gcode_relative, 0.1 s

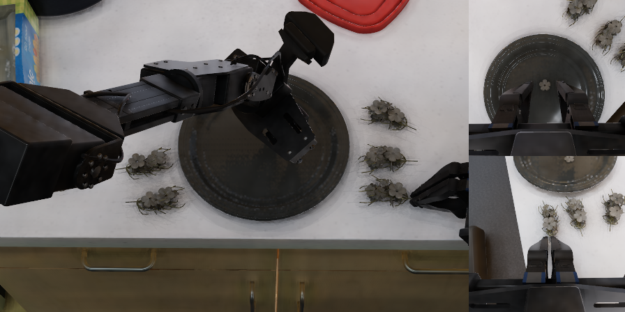R 398 -188 18, 16 73 -67, 97 -22 -1, 3. L 490 -17 43, 32 -31 -90, -79 -61 -7, 37. Camera -1 -1 852, 48 5 -88, 3 -100 -4

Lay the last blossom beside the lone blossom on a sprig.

T1 G91 G1 X0.0 Y0.0 Z0.0 A0.0 B0.0 C0.0 S0.0
T2 G91 G1 X0.2 Y-0.5 Z0.9 A0.0 B0.0 C0.0 S37.4
